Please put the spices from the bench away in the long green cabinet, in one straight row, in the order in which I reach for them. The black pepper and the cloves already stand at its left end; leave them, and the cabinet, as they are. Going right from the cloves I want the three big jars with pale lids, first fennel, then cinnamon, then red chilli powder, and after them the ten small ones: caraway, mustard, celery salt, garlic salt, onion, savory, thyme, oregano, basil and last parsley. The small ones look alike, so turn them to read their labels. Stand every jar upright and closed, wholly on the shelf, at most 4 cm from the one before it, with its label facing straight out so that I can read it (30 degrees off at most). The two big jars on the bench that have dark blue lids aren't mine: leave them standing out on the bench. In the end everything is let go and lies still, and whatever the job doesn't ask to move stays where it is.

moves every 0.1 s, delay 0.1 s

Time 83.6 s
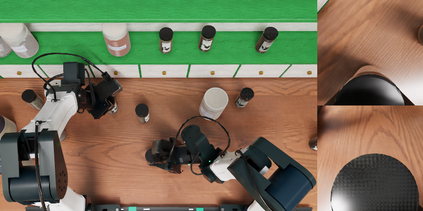C570 R489717283410544505508505600042 L459710330541589521552496415043

R520463514503505503490 L509462514503501500490
R527468517504507504490 L515461519506501500490
R530477514504507503490 L522465520506501500490
R536490510501507501490 L527471519505500500490
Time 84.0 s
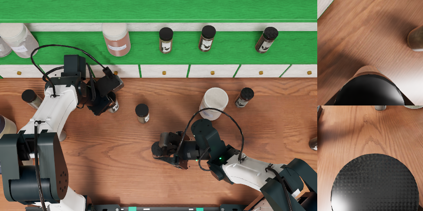C570 R496706289410541515517502598042 L463704332541589519550495414043

R541495508499508500490 L528474519505499500490
R542494510500509501490 L529478520504499501490
R530496504501505501490 L520483516503498501490
R530496504501505501490 L521486516502498501490
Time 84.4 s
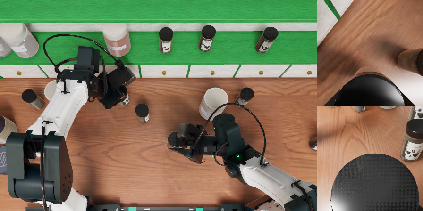C570 R508703295413541527530501595042 L473699336543588520548496412043

R534498504499507500490 L523487516502498501490
R540496508500510501490 L529486518503499501490
R529497504501506501490 L523486515503498501490
R525496504500505501490 L520486515503498501490
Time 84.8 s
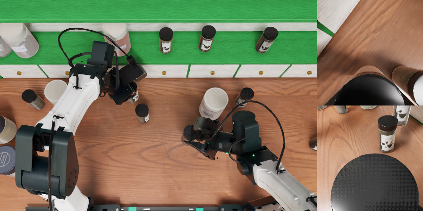C570 R520700300417541538542501591042 L481699338543589518547496412043

R526494506499506501490 L520487515503497501490
R533489512501509501490 L527488515503498501490
R536485516504510501490 L531489514503499501490
R537482518505510501490 L533489514504498501490
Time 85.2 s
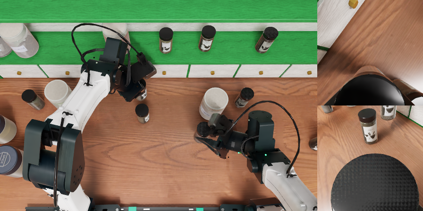C570 R530700302423543546553505584042 L489698340542589518546496411043

R527485513505506501490 L524488513504498501490
R527485512505506501490 L524488514504497500490
R531485513504507501490 L526488516505497500490
R537483516504509501490 L532489515505498500490
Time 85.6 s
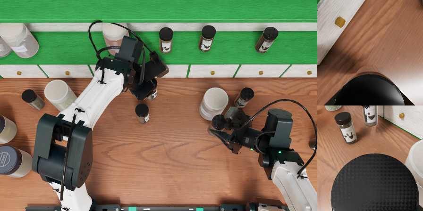C570 R541697306429543556564505577042 L497699341542589517546495411043

R528484514504506501490 L527489513505498500490
R528487514503506501490 L526489514505498500490
R531488514502507501490 L528490515505497500490
R537487517502509501490 L533491515505498500490
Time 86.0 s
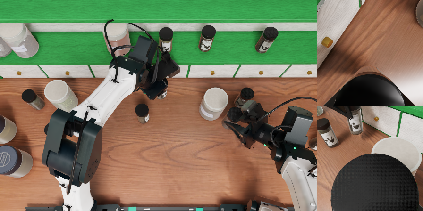C570 R552694312437542565572503569042 L505700342542589517545496411043

R528489513502506501490 L527491512505498500490
R525490512502505501490 L524492512505497500490
R526490512502506501490 L523492514505497500490
R531489515502507501490 L525496515505497499490
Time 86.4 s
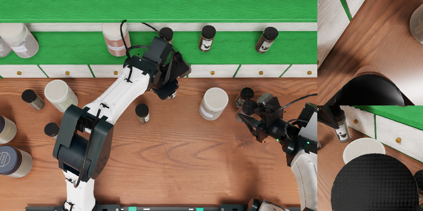C570 R562691316444542571579502561042 L513702342541590516545496411043

R532489515501507502490 L526501513505498499490
R532490515501507502490 L518508510505498499505
R532490515501507502490 L511513507505498500500
R532490516501507502490 L504512505504497500500
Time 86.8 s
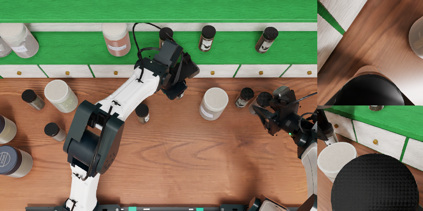C570 R573688322451541577585501553042 L520706345543588519544498410043

R533490517501507502490 L499517500501497502500
R533491517500507502490 L499512500500498502500
R534491517500508502490 L500505501
R534492518500508502490 L501500502502498501530
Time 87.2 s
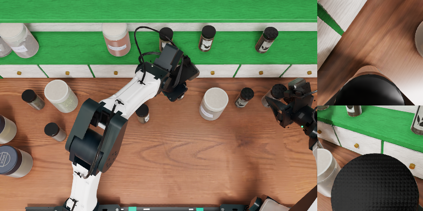C570 R583685327457541581588501547042 L519710344542589519545497411043

R535493518500508501490 L501498502502498501530
R537494518499509501490 L501499502502498501516
R537494518499509501490
R538495518500510501490 L500498501
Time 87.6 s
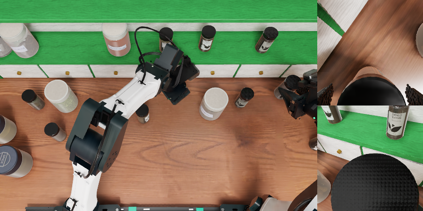C570 R593683333464540584592501539042 L520710344542588520546498411072

R538495518500510501490 L499497500
R538496517499510502490 L498495500
R538496517498510502490 L498493499
R542495519499510501490 L497489498
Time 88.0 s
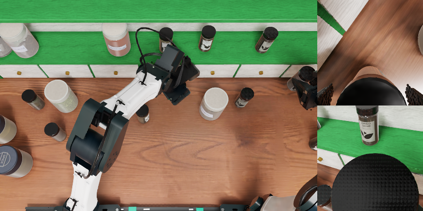C570 R603680339471540587595501531042 L519711344541589520547499412072

R544495520499511501490 L495485497
R546496521499512501490 L494480497
R537498515499510501490 L494478498
R537499516499510501490 L493470499503501498500
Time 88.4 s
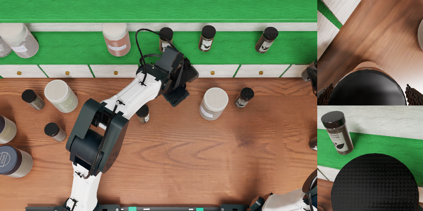C570 R615678346480540589598501522042 L518711343540590519547498412072

R540499517499510501490 L491466498503501498500
R546498521499512501490 L490463497503501498500
R539500515499510501490 L493467498504501498500
R536501515499510501490 L493470499505501497500
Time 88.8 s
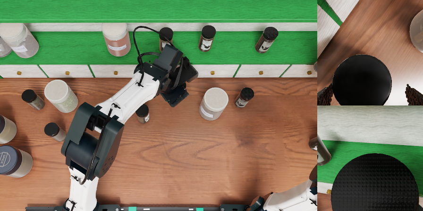C570 R625676352487540591599501514042 L517706341540590519547498412072

R535501516499509501490 L491473497504500496500
R534504522499510501490 L491475495504500496500
R530508526498510501490 L493475496505499495500
R521516532498508502490 L496476496506498493500
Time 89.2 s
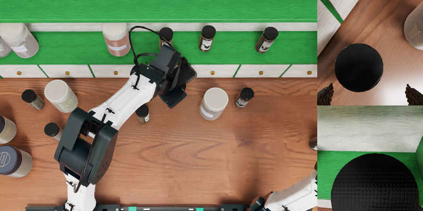C570 R634676359495539592600501506042 L515703338541589520547499412072

R513520537498506501490 L498478495506498492500
R505524542498503501490 L498479492506497492500
R502520533498502501490 L499480493504498493500
R504517529499502501505 L500481494504498493506
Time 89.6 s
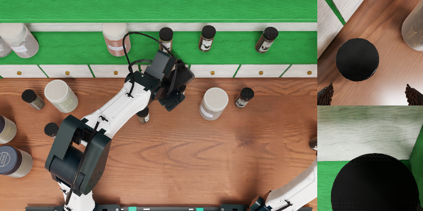C570 R636682370497541591600502503042 L514701336544586525549500413072

R505513528 L502481495505498492506
R504516524 L503483492504498492507
R501522517 L504483490504499492500
R502520509 L506483489505499492506
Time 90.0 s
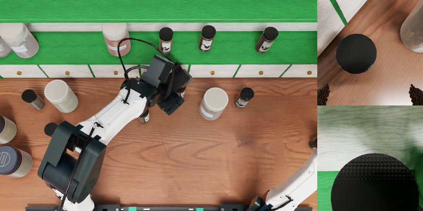C570 R637685377498540592600501502043 L514700335547583530552501415081

R503513505 L506484489505499493500
R503508504499502500524 L506484489504499493506
R503506504499501500524 L505485490504499493500
R502507503499501500514 L504485491505499493506
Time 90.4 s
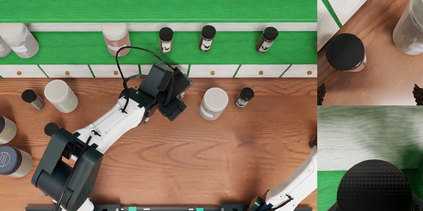C570 R637686378498540592600502501065 L515699331551579534553501415089

R502507503 L505485491505499493505
R502509498 L505486491505498493506
R502508493 L505486491505498494500
R502506481 L503487491505498494506
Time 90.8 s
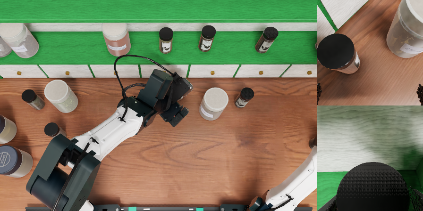C570 R637686378499540592600501501065 L517699328555575537554501416096

R502505470 L503487493505498494505
R499502458 L503487492506497494500
R502488451 L504488491506497494500
R502481448502499497500 L504488490506497494500
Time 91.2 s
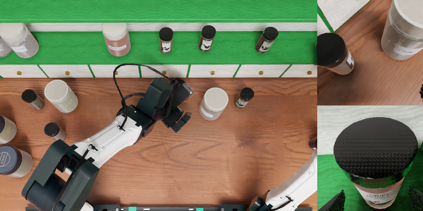C570 R637691369499544590600504499065 L518699325559570541556502417101

R500483461502498498500 L502488494505498495500
R497491461501497498507 L502488495505497495500
R493501457500496499507 L503488494506497494500
R493504450499497499500 L504489491506497493500
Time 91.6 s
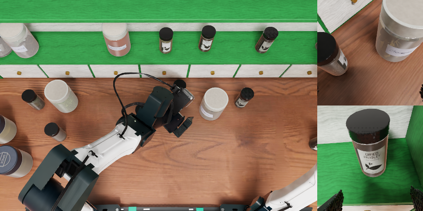C570 R637689357500543590600503499071 L520698322561565545557503418101

R495500459500497499500 L502489494504498495500
R494498460501497498500 L502490494504498495500
R492501457500497499500 L503488495506497494500
R491505451500497499500 L504489492507497494500
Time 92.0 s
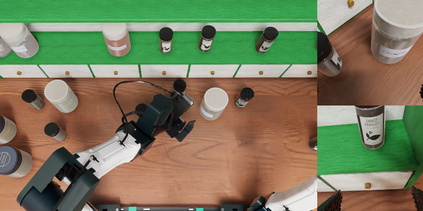C570 R637690345500545589600503499071 L521698320564560548558503419101

R493502460500497499500 L502490494505497495500
R491502461501497499500 L502490495505497495500
R489503458501497499500 L503489495505497495500
R489506451 L504490494506497494500
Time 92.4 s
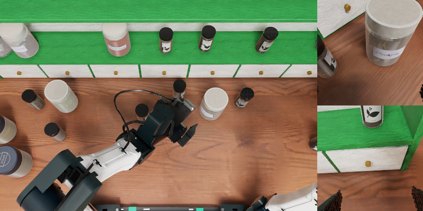C570 R636692333501546589600503498071 L522699317565555552560504420101

R491503461 L502490496505497495500
R490503462502498499500 L502492496505497496500
R487505460502498499500 L503493496505497495500
R487507453 L504494495505497495500
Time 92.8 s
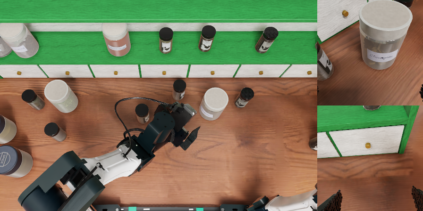C570 R636695320502547588600503496071 L524697314568548556561505421101

R489504463502498499500 L501498496503497497500
R488504464503498498500 L501502497503497498500
R486505461504499498500 L503503497503497497500
R486507454504500499500 L504505496503497497500
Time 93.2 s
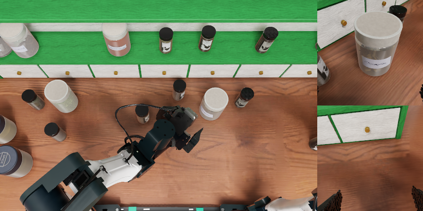C570 R635697308504547588600502494071 L526695313569542559563506422101

R487505465503499499500 L502505497502497499500
R486505466504499498500 L502506500502497499500
R485506464505500498500 L505504502503497498500
R485508457505502499500 L506506502503497498500
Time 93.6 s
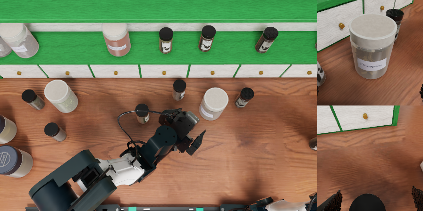C570 R634700296507547588599503490071 L528696312570537561564506423101

R486505468505500498500 L504506501
R487506471505500496500 L503505503
R487507473506500496500 L504503506
R486510472506501498500 L505502507
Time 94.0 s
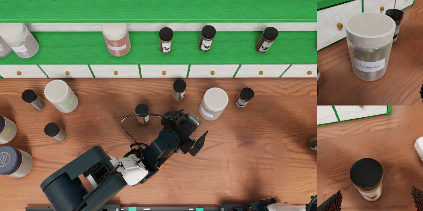C570 R632704285512546588599503485071 L529699311569537562565507424101

R486509477506500498500 L507498508502499498500
R486509482505499499500 L509493508503499497500
R487508487505499499500 L509492508502499497500
R489508496505499499500 L509491508502499498500
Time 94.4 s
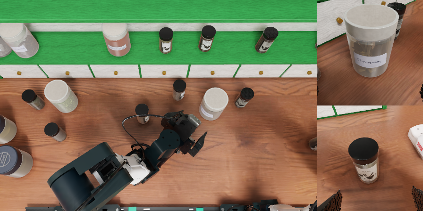C570 R632706278514544589599500484071 L529702312568538562565507424101

R489508503505499501500 L509489509503500497500
R489508506505499503500 L508490508503500498500
R488508507504500505500 L508491508502500498500
R487508508504500506500 L508490508502500498500
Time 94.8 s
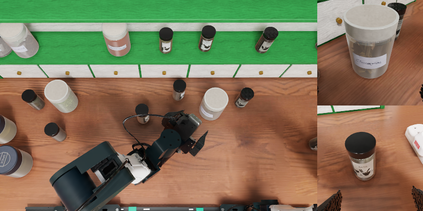C570 R633708278517543589599496484071 L530701312569538562565506424101

R486509509504500506500 L508490508502500498500
R486508507504500507500 L507492508
R485507505504500508500 L507493507
R486505503503499507500 L506493507
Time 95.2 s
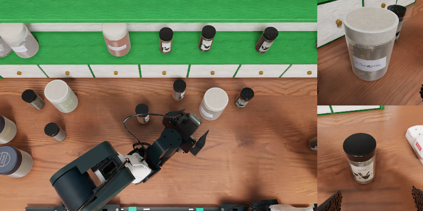C570 R633709280517542589598497483071 L530701312569537562565506424101

R487504502503499505500 L506492507
R487504502503499505500 L505493506
R487504502503499505500 L502497504
R489502502503499504500
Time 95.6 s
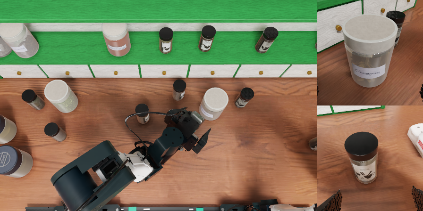C570 R631710280516542589599499483071 L532699314569535563565506425101

R493500502502499503500
R496500501
R498500501
hold
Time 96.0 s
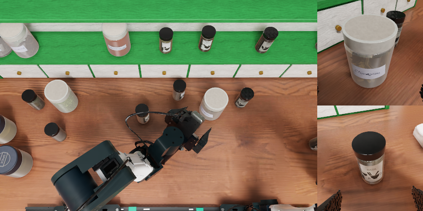C570 R630710281514540590599502484071 L532699314569535563565506425101

hold
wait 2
R500501502500501499500 L503501503
R500502505500502499500 L506503506
R500504511500505500500 L513506513501501500500
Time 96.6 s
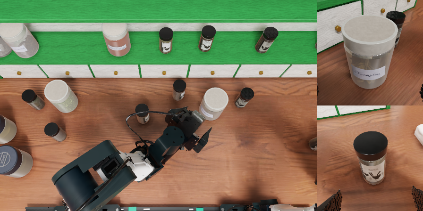C570 R629710282514540591599501484071 L533699315569535563565506425101

R501505515499507501500 L518508519501502500500
R501508519499510504500 L521509523
R503509520498511506500 L521507524
R504508512498511508500 L514504516501502500500
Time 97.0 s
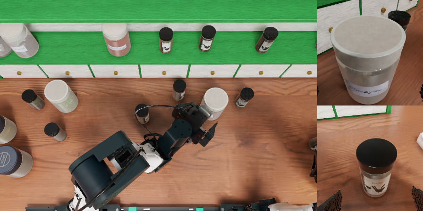C570 R629712289519537591598495482071 L540703322570535563565506424101

R506511510497510508500 L512505513
R509512510497508506500 L511505512
R509512512497507504500 L512506512
R509510509497506503500 L508506510
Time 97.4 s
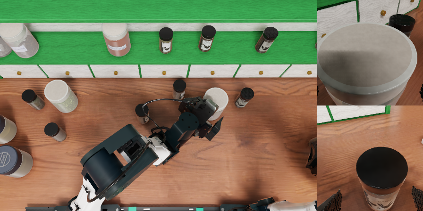C570 R629714294520538590598501478071 L545704326571535562564507423101

R509509507497506502500 L506505509
R509507506498505501500 L505504508
R510506505498505500500 L505504508
R510505505498504499500 L505504507
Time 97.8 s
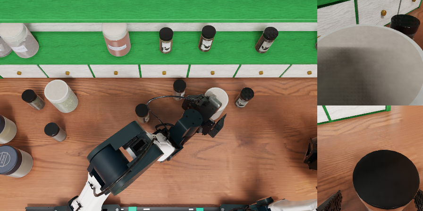C570 R629717297520539590597503476071 L547706328571535562564507423101

R511504505498504499500 L504504507
R511503505498504498500 L504504506
R512501504498504497500 L501503504
R513499502498504497500 L500502503
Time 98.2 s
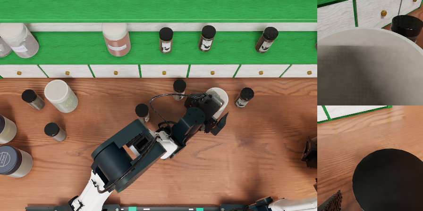C570 R628718299520540589597505476071 L549707330571535562564507423101

R513498500499504497500 L499502502
R513497500499504496500 L499502502
R513497500499503496500 L498502502
R512498500499503497500 L498502502
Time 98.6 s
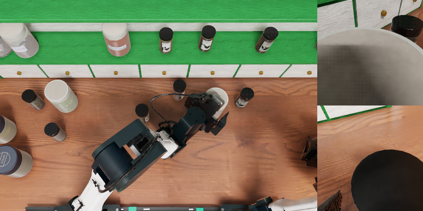C570 R629719299521540589597505475071 L549707330571535562564507423101

R511498500499503497500 L499501501
R509497500499502497500
R506497500
R504498501
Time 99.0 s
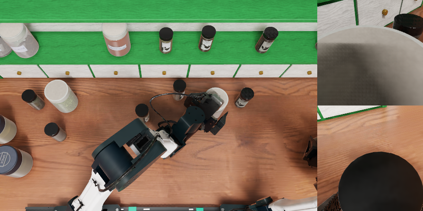C570 R631718299524541588596502473071 L549707330571535562564507423101

R502498500
hold
hold
hold
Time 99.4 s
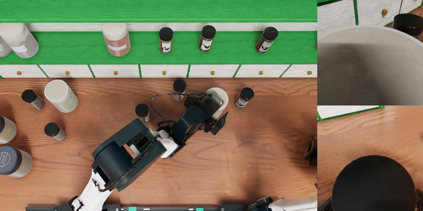C570 R632718299524541588596502473071 L549707330571535562564507423101

R500499500501500500460 L500500500500500500466
R500499500501500500460 L500500500500500500466
R499499500501500500480 L500500500500500500484
R499499500500500500489 L500500500500500500488
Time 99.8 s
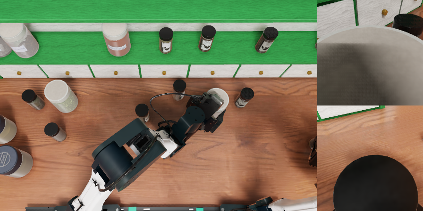C570 R632718299524541588596502473043 L549707330571535561563507423080

R499500500500499500489 L500500500500500500488
R499499500500500500489 L500500500500500500488
R499495500 L500491500
R499490500 L499483500
R499477504 L486469495500498499490
R500464509 L472456490500496499490
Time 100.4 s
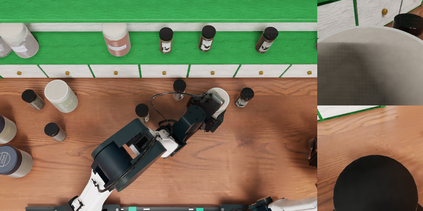C570 R630717298523542588596504473043 L548707330570538561563507423080

R501459520502498497490 L466452490502494497490
R501460528502498497490 L467450494504493495490
R500473523 L475464497503494496490
R499479520500500499490 L472475496501493497490
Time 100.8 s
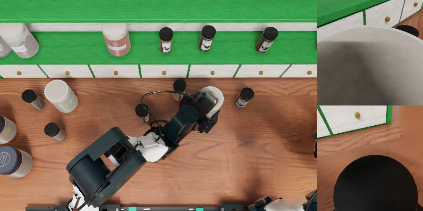C570 R629705306521540589597502477043 L540696327568537563565507425080

R500482520 L468476495501492498490
R499479525500500499490 L460471493501490497490
R499477528 L456464495502489496490
R500476529501501499490 L454463495503488495490
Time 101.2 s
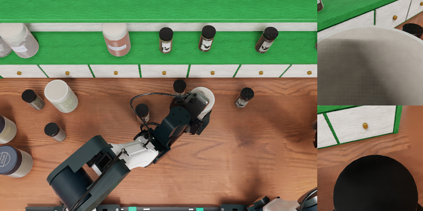C570 R627701313518541589598502479043 L531691325564539566569508428080

R501481520 L465472497502490496490
R502482518500502499490 L467478498502490497490
R501483519500501499490 L466481499501490497490
R500480524 L460479501501489497490
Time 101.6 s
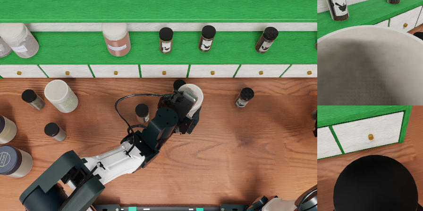C570 R626697319517542589598503480043 L521686325559538571574508434080

R499479524 L460475505502489496490
R499481524500501500490 L461475507502489496490
R499482523 L461479508501490497490
R500480527501501499490 L459481510501490497490
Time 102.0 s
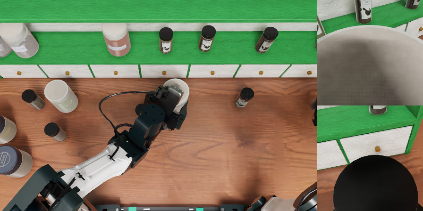C570 R624692327516541590598502482043 L510680328552537577581508441080

R499481529 L457481512502489497490
R498483530500501500490 L457482512502490497490
R500490521 L470486506502493497490
R500492521 L471485506502494497490
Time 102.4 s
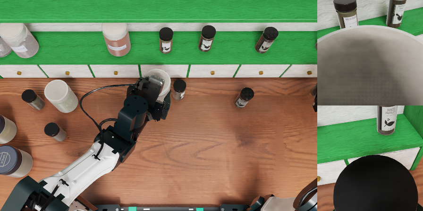C570 R623685336514539591599501484043 L497676335542537583588508452080

R500491524 L468484508501494498490
R498488530499501500490 L461479513502492498490
R500489523 L472476510504494497490
R500491524 L474472511506495497490
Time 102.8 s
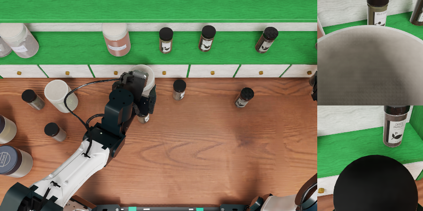C570 R621682344513540591599501485043 L485678339534541585591507460080

R500492526 L471470514507494497490
R498490532499501501490 L463469517507492497490
R500492524 L474471512506495498490
R501494522 L477473510506496498490
